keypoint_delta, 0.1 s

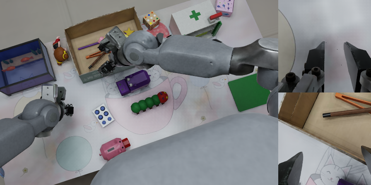R -123 1082 352, -43 89 11, 62 20 76, 67. L -269 1143 207, 2 96 27, 100 -1 -3, 22. Camera 1221, 0 97 22, 100 0 0

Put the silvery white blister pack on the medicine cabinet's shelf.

R495505460504505497516505499 L500500500504500500496500500
